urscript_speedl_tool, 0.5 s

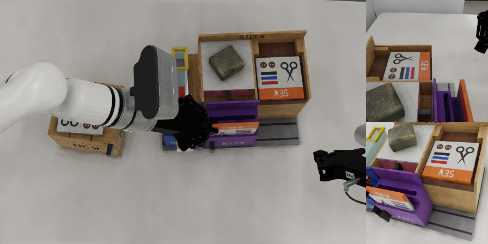R 231 794 170, -37 84 40, 90 21 39, 0. L 47 784 219, 74 68 4, 5 1 -100, 6. Camera 905, 0 96 28, 100 0 0

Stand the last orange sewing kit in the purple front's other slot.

speedl(in_tool([0.000, 0.000, 0.000, 0.00, 0.00, 0.00]), a=5) # right
rq_move(255) # right
speedl(in_tool([-0.001, 0.000, -0.001, -0.01, 0.00, -0.01]), a=5) # left
rq_move(169) # left
